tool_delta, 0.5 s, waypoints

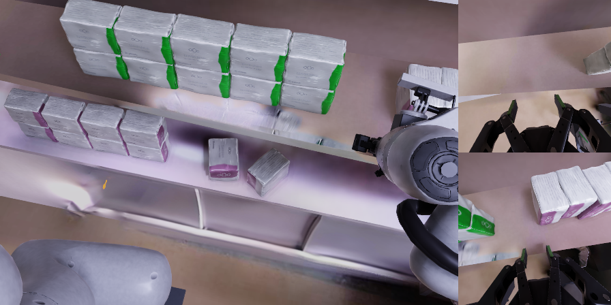R 286 681 397, 17 82 55, 96 -1 -29, 50. L -493 642 585, 10 88 47, 98 -1 -20, 88. Camera 1046, 0 87 50, 100 0 0

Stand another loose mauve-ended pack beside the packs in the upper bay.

R446397498486495510529
